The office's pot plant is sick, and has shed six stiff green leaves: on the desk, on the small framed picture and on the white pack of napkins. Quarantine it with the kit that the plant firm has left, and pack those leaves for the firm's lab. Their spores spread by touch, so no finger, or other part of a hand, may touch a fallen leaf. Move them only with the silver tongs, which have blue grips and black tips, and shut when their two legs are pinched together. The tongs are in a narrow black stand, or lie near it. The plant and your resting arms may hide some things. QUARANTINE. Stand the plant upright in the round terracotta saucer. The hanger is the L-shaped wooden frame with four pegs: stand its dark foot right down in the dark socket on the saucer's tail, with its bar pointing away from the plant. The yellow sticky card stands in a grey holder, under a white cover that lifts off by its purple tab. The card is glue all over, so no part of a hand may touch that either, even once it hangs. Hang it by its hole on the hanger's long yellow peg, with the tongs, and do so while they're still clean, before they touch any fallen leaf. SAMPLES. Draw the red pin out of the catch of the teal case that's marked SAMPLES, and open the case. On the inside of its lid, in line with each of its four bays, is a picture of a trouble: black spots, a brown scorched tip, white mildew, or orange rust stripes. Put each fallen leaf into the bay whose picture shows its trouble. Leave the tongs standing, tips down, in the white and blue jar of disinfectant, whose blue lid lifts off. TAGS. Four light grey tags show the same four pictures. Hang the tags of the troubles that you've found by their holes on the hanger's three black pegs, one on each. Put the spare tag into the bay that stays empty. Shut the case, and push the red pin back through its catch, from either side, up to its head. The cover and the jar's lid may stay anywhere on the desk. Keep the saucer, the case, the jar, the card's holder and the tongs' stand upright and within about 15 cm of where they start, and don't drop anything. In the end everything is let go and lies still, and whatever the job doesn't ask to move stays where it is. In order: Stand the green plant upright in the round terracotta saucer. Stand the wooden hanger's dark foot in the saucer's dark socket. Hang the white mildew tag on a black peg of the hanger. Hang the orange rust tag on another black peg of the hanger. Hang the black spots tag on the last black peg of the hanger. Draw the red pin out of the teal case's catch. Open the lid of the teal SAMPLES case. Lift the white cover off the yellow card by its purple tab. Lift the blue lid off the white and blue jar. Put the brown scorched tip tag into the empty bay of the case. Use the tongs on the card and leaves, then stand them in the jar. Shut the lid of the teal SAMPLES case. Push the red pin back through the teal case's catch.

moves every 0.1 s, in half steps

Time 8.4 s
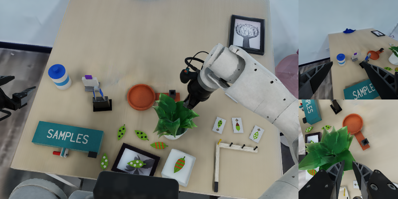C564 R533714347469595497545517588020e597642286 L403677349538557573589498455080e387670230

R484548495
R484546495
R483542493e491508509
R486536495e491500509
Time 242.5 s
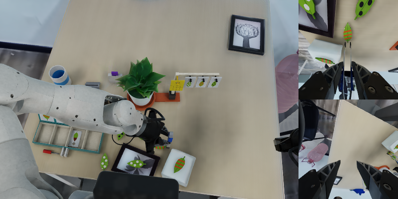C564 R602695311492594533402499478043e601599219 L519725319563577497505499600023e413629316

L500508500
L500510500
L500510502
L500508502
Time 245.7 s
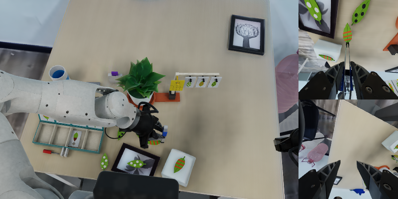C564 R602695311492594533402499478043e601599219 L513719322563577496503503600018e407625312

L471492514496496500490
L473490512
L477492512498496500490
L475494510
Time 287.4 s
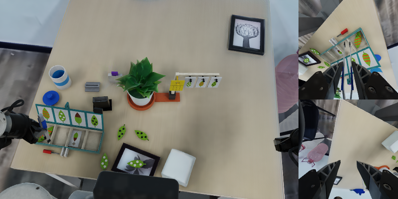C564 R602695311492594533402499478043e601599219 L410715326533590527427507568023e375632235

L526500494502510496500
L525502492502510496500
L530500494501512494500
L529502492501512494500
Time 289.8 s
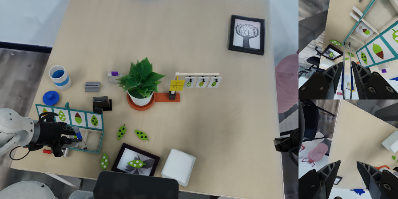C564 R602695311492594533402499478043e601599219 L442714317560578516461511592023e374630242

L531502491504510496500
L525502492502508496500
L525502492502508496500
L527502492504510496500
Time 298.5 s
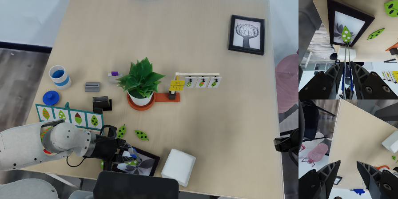C564 R602695311492594533402499478043e601599219 L489717303579562498505498600018e376643271

L473494516500494498490
L471494514
L471494514500496500490
L477494514500496500490
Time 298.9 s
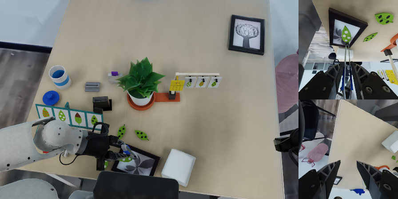C564 R602695311492594533402499478043e601599219 L484716305579561499502498600018e375640267

L477496512498494500490
L475494514
L471496514500494500490
L471494516500494498490
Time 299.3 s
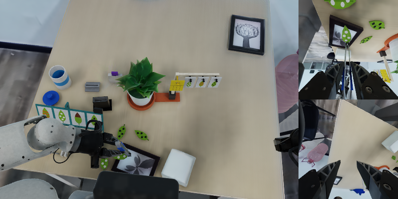C564 R602695311492594533402499478043e601599219 L479715307579561502498500600018e374638264

L477496512
L475498514500494500490
L473496514500492500490
L471496514500494500490
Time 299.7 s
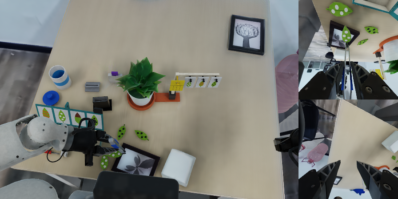C564 R602695311492594533402499478043e601599219 L474714310579561504495500600018e373636260

L473496514500494500490
L475498512500494500490
L475498512498494500490
L473498514498492500490
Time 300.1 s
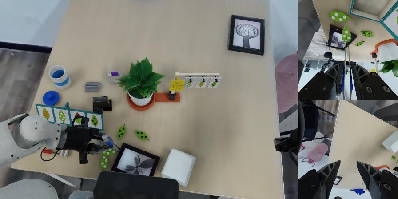C564 R602695311492594533402499478043e601599219 L469713312579561507490502600018e373634257

L471498514500492500490
L471496512500492500490
L475498512500494500490
L475498514500494500490
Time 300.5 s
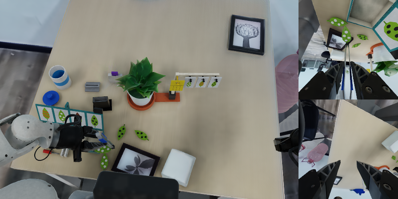C564 R602695311492594533402499478043e601599219 L464712314579561510486502599018e373632254

L473498514500492502490
L471498514500490502490
L471500512498490500490
L475500512498492500490e502484496
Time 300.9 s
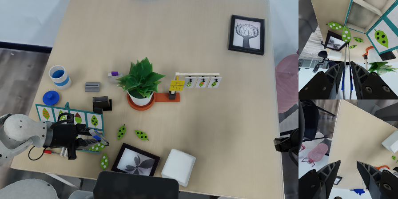C564 R602695311492594533402499478043e601599219 L458712317578561515480503598018e373630251

L475502512500492502490e502482496
L471504508500490502490
L469504511498488500490
L469502511498490502490
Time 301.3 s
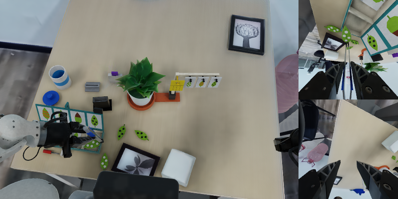C564 R602695311492594533402499478043e601599219 L453712319576562520473503596018e373628250

L475504508500492502490
L475504510500490502490
L473504510498488500490
L469504509498488500490
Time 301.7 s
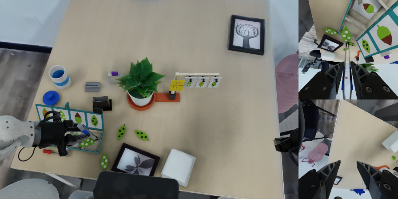C564 R602695311492594533402499478043e601599219 L448712321574562525466503594018e373626247

L469504511500488502490
L473504508500488502490
L475504508498488502490
L473506508498488502490
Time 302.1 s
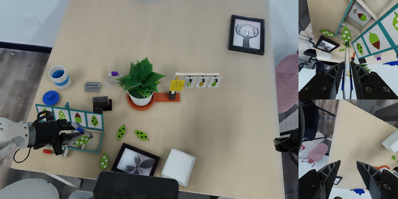C564 R602695311492594533402499478043e601599219 L443712323571563531459503591018e374624245

L469506509500488502490
L469506509500486502490
L472506506498488502490
L474506506498488502490
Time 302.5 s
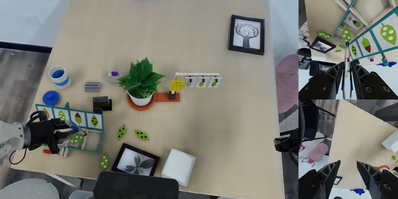C564 R602695311492594533402499478043e601599219 L438712325568564537451502587018e374623243

L471508508500486502490e504484498
L468508507500486502490e504482498
L466508505498486502490
L472506506500488502490
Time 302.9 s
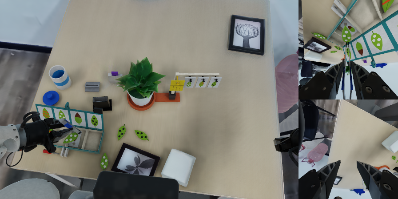C564 R602695311492594533402499478043e601599219 L432713327563564543443501582018e375620242

L472506506500488502490
L470506506500486502490
L468506507500484502490
L472506504500486502490
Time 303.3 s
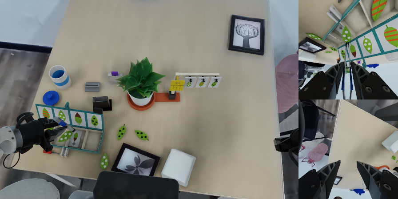C564 R602695311492594533402499478043e601599219 L426714329558565550435500576018e375619240

L476506504500488502490
L486504503500492500490
L488504501500494500490
L484504503500492502490
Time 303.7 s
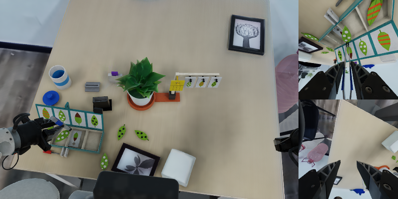C564 R602695311492594533402499478043e601599219 L423714330554565553430499572018e376619239

L480504504500490502490
L484504501500492500490
L486504501500494500490
L486504503502494500490e501490506
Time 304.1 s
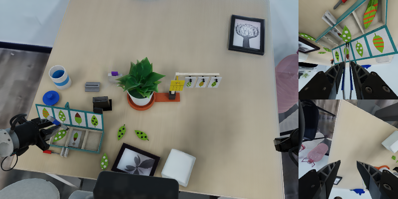C564 R602695311492594533402499478043e601599219 L421714330551565556427499568018e376618239

L486504503502494502490e501490506
L488506499498494502490
L490504501
L490504501500496500490
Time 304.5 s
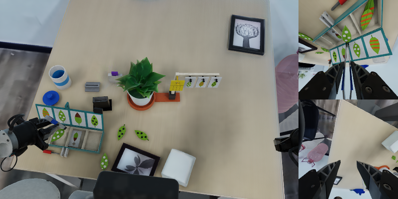C564 R602695311492594533402499478043e601599219 L419715331549565558424498565018e376617239

L490506501
L494510499500496502490
L494512501
L500512498
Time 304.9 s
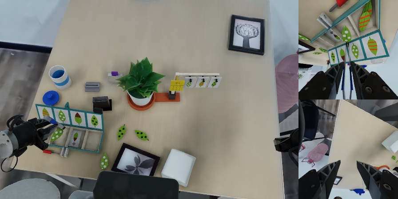C564 R602695311492594533402499478043e601599219 L417716331547565560423498564018e376617240

L496512498
L494512499500498500490
L494512499
L498510498
